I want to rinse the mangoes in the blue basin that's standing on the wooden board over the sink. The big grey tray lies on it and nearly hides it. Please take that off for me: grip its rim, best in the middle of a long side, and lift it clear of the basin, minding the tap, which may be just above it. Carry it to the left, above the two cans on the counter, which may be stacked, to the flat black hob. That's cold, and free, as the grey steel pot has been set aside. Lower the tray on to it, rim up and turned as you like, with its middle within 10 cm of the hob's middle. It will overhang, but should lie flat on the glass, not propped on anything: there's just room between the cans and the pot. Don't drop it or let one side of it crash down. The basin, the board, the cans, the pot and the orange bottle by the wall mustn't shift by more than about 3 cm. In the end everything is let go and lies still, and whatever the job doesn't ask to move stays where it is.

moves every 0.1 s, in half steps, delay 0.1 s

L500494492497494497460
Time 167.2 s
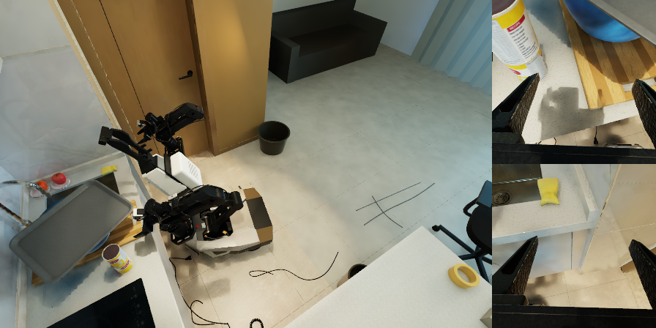C549 R322774543414544476472499596093 L365775384413544479476499597093

L500490485492488492460
L500480475487480488460
L500476467484472483467
L496468466485470486479
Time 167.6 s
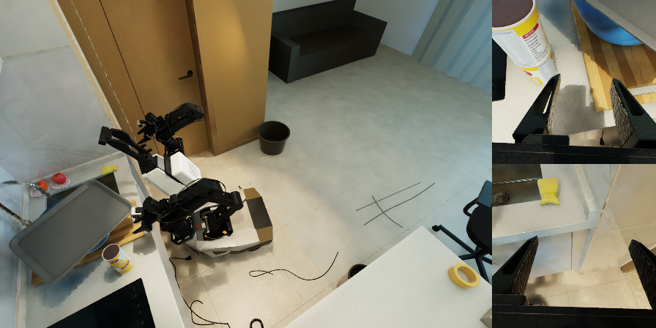C549 R322774543414544476472499596093 L365772381417546469468505595041

L495464464485466486492
L488456466486466490500
L483450462485464494500
L480452466486470498500
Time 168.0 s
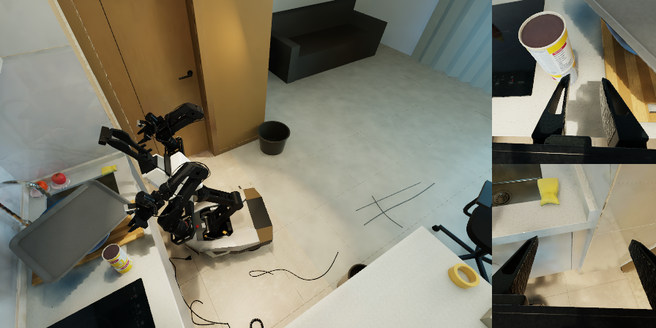C549 R322774543414544476472499596093 L363763376427546449451517586027

L481458470487476501500
L489478480494486500500
L499494489497492497500
L501502496
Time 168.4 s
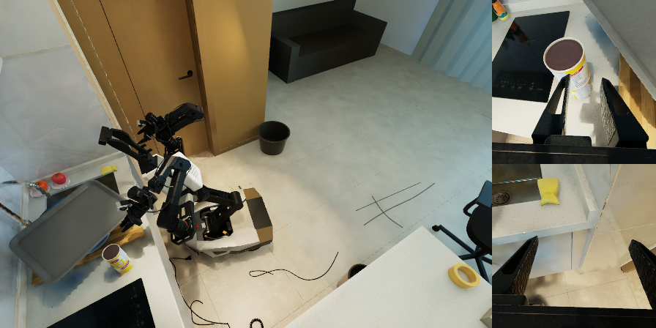C549 R322774543414544476472499596093 L360757372434542437441523577027

hold
hold
L501504498
hold
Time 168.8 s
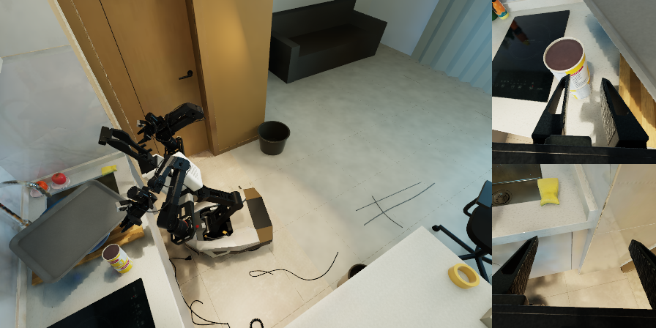C549 R322774543414544476472499596093 L360757372434542437441523577027

hold
hold
hold
L493502502510500501500
L485502502520498501500
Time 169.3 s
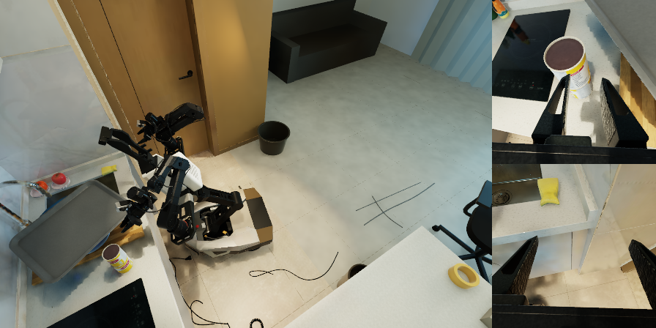C549 R322774543414544476472499596093 L360757372435543438441522578027

L479500501531496502500
L475502500539494502500
L475504500543494503500
L479504494542492505500
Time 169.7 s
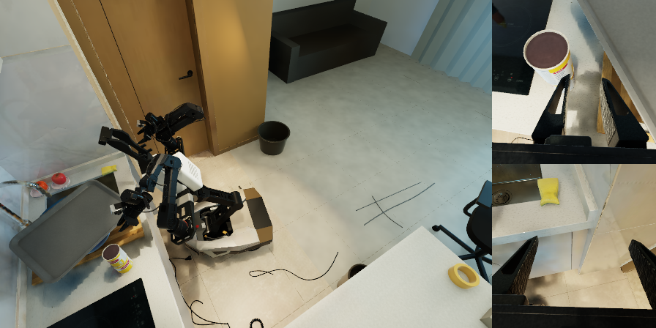C549 R322774543414544476472499596093 L356758374434555449441505581027

L481506495542494507500
L483506495542494507500
L483506494544494507500
L483506494543496509500
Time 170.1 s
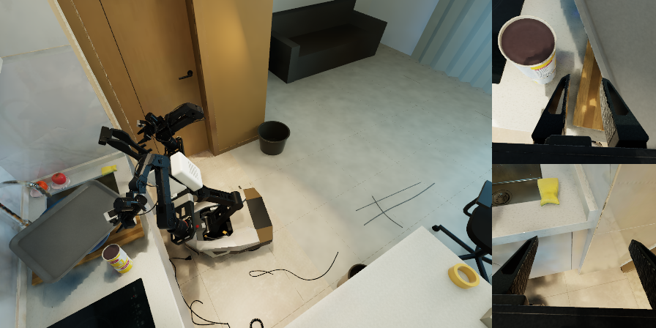C549 R322774543414544476472499596093 L352759374433564463439480577027

L485508496543496509500
L486510498543496509500
L486508498543496509500
L486508498543498509500
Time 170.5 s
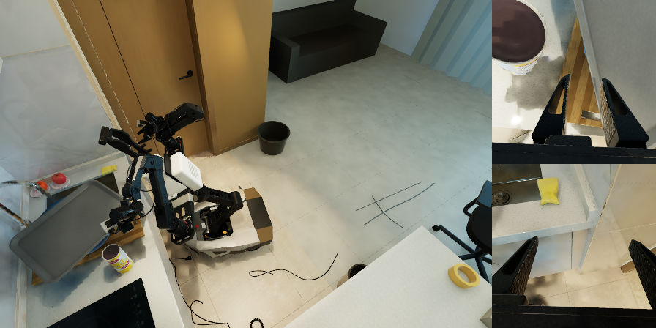C549 R322774543414544476472499596093 L349760374429567480440456566027

L488510499543498509500
L488512499544496507500
L490512499544498507500
L489512501544500507500
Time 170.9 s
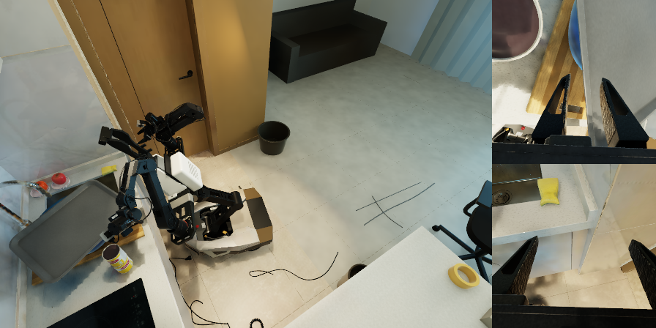C549 R322774543414544476472499596093 L346762375425566498442436550027

L492512498538496504500
L492512500532498504500
L495506503518500503500
L499504502508500500500
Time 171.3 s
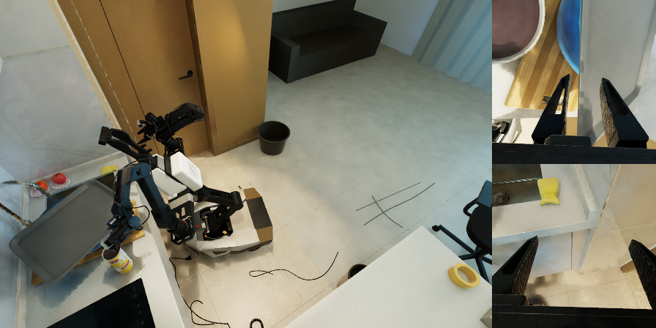C549 R322774543414544476472499596093 L345764375422562511444424534027

hold
hold
hold
hold
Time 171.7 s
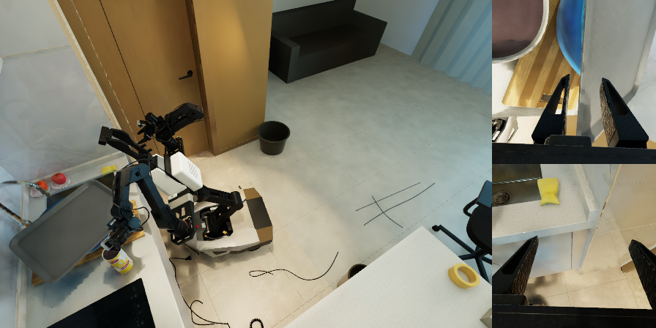C549 R322774543414544476472499596093 L345764375422562512444424532027

L487508503496500499500
L474516504495500497500
L467516514487508501500
L470512519491508504500
L479514515495506503500
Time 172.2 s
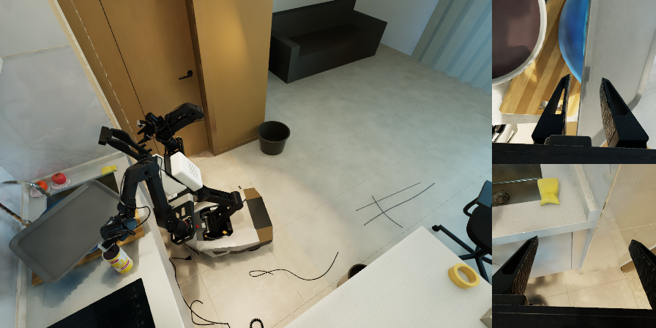C549 R322774543414544476472499596093 L340767374424564509441425532027

L485510511
L488510507
L488510505
L488510505
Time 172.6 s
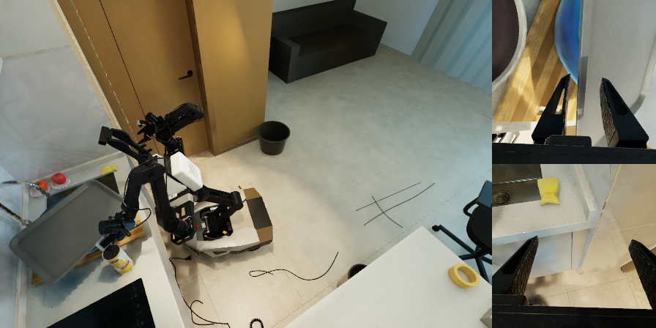C549 R322774543414544476472499596093 L337769376423563510443425535027

L488512505
L488512505
L495508505
L498504501
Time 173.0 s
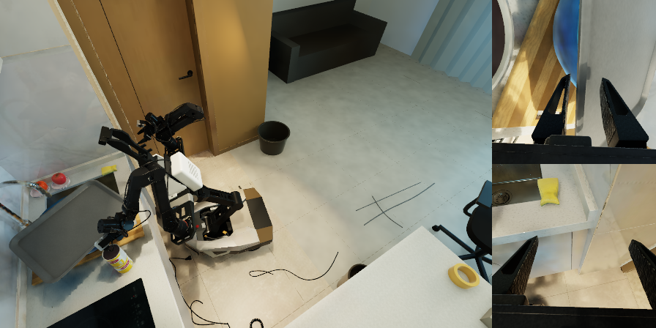C549 R322774543414544476472499596093 L335771376423563510443425535027

hold
hold
hold
hold
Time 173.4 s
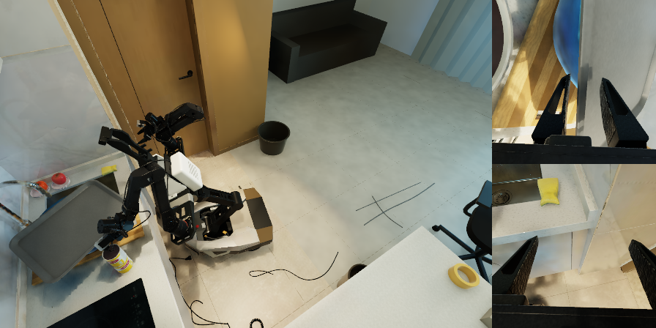C549 R322774543414544476472499596093 L335771376423563510443425535027

L500500500500500500473
L500500500501500498473
L500500500501500498486
L499498502500500500495
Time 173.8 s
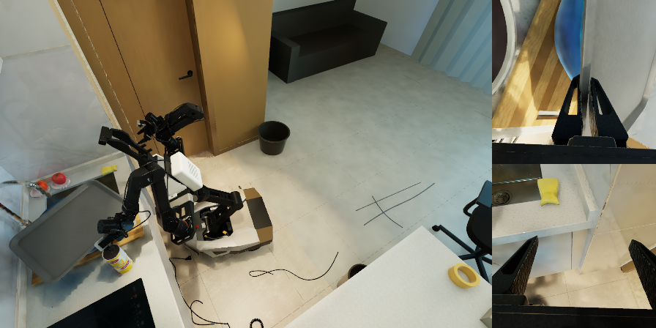C549 R322774543414544476472499596093 L335771376424564510443426535006

L499498502500500500495
L499498502502500501495
L499488502
L499476502
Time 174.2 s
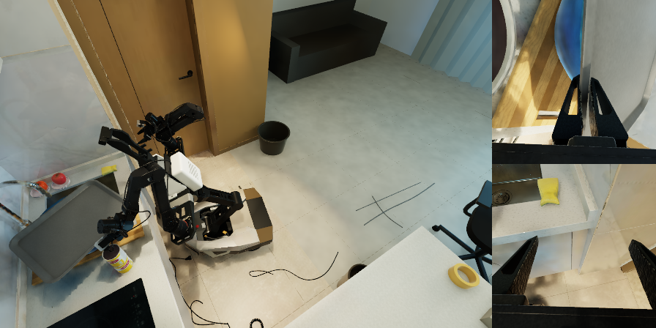C549 R322774543414544476472499596093 L335771376424564510442426534006

L499462502
L498452499498500506495
L494462498496500507495
L491472496494502509495
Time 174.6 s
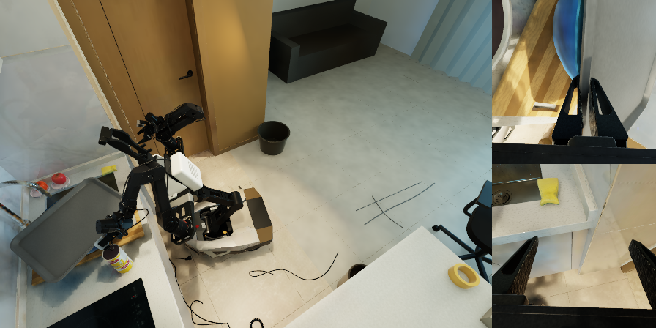C549 R322774543414544476472499596093 L336768377425566512440426530005

L490478497494504509495
L492480498494504509495
L492480498492504506495
L492482498492504506495
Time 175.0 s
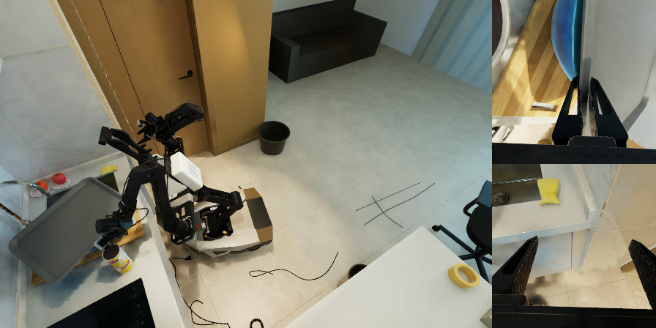C549 R322774543414544476472499596093 L336767377425565511440426530006

L492484498494504507495
L496490499497502505495
L498496499
hold
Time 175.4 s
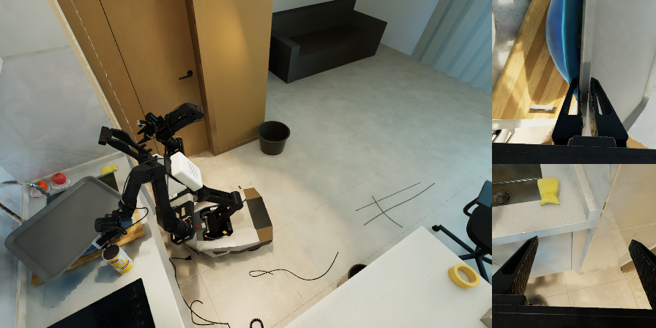C549 R322774543414544476472499596093 L335765377423563511443425533006

hold
hold
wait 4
L506496491500496500495
L514490485500494500495
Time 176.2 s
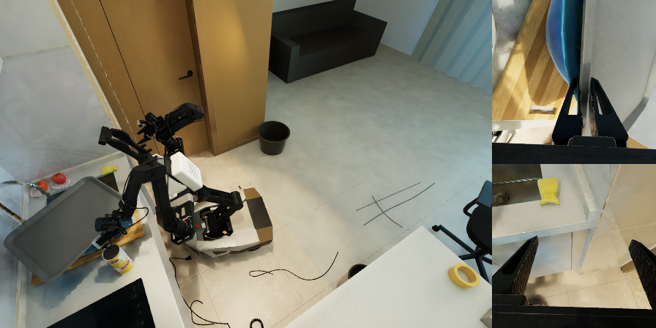C549 R322774543414544476472499596093 L335765376423563511443425533006

L532482465501484498495
L542474449500478500495
L533480453501478498495
L536484448505474497495
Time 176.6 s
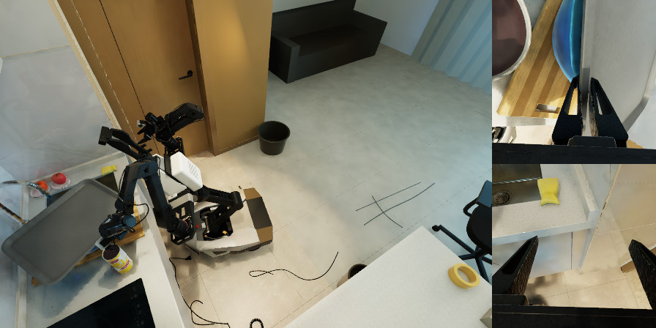C549 R322774543414544476472499596093 L341761371422562504442425532006

L543486447509474498495
L548480434514468504495
L536486448515472504495
L538486442517468506495
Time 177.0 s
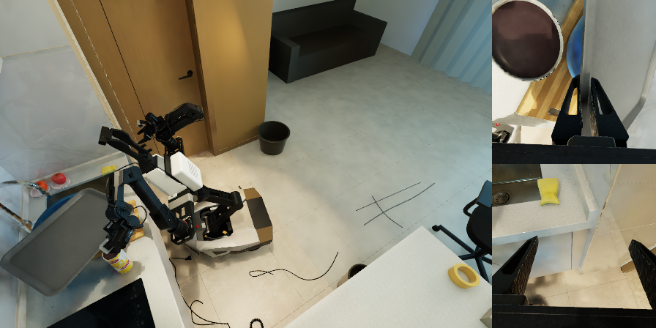C549 R322774543414544476472499596093 L348759363424565494437429531006

L542486433517464506495
L547490430517464506495
L533494455514476508495
L531496454514476508495
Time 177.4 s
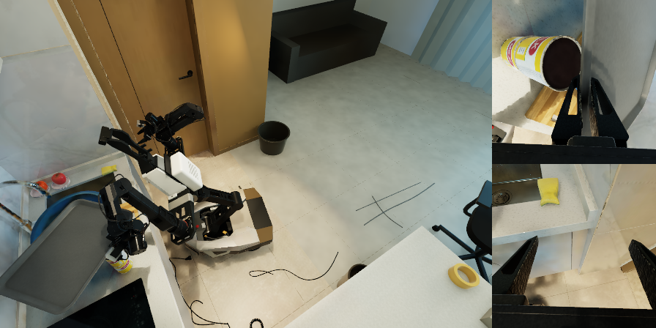C549 R322774543414544476472499596093 L356756352425565484434428520006

L535498447513472507495
L544496435509470506495
L530498456507480506495
L528498456507480506495
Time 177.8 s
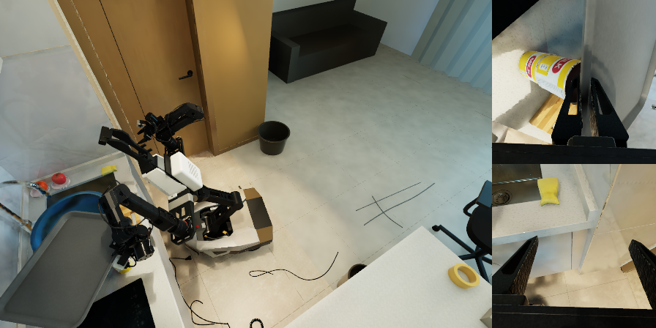C549 R322774543414544476472499596093 L363756343428565476432427510006

L533498447506476508495
L542496434504472507495
L530498458506480508495
L529498460505482505495
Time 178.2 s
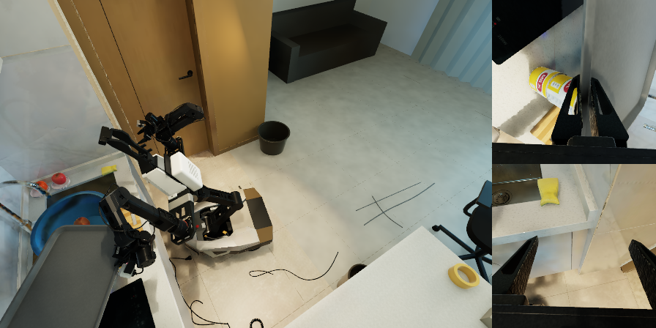C549 R322774543414544476472499596093 L369756333431564467432427500006

L534498449505478505495
L543498437503476505494
L529500460501484504494
L531506461503484505494
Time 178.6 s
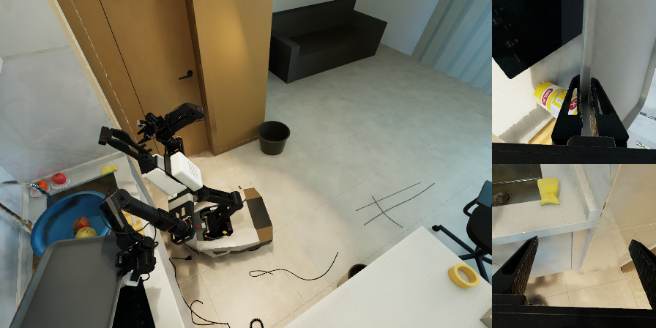C549 R322774543414544476472499596093 L375756323435564459433426492006

L535510451503480505495
L544514441503476505494
L531512467503484505494
L525530476503490503494
